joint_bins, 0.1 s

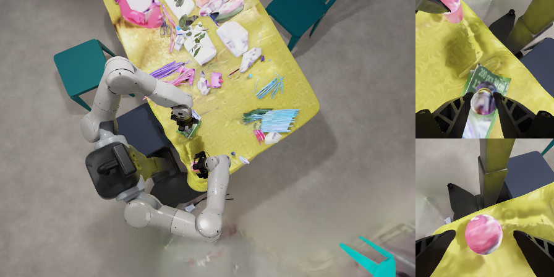R joints 15 -46 -43 -101 21 -30 64, 274 -150 76, -47 17 -87, 34 94 0, 81. L joints 135 76 -113 -109 -59 -9 -39, 330 74 136, -17 -21 -96, -77 64 -1, 28. Camera 324 -162 1429, 6 9 -99, 87 -49 1

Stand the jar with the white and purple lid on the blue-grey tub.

128 128 128 128 128 128 128 255 129 128 128 128 129 128 129 51
